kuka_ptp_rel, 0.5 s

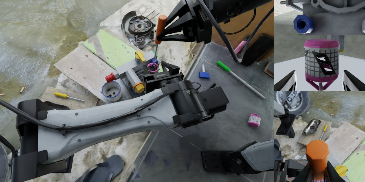R joints 24 101 110 -68 -59 -55, 292 -60 473, -11 89 -45, 99 12 -1, 16. L joints -74 132 123 -72 -73 98, 282 -57 350, 93 22 -29, -23 97 -2, 55. Camera 54 0 692, 39 0 -92, 0 -100 0

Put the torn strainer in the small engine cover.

R: GRIP(0.0)
L: PTP_REL {A1 0.01, A2 -0.61, A3 -1.10, A4 1.34, A5 0.06, A6 1.03}
L: GRIP(55.7)
